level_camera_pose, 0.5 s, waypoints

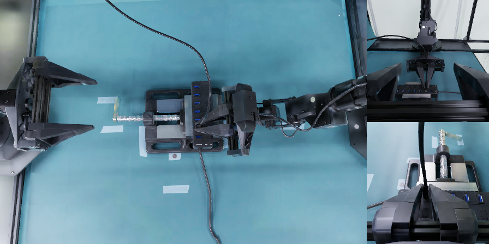R 14 716 150, -91 41 -5, -5 0 100, 7. L -182 503 145, 100 4 1, 2 -2 -100, 70. Camera 799, -4 98 22, 100 4 0
R504679288409541495495500600007 L454626286600504501502498400070

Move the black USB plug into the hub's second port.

R502681287415553493490499600000
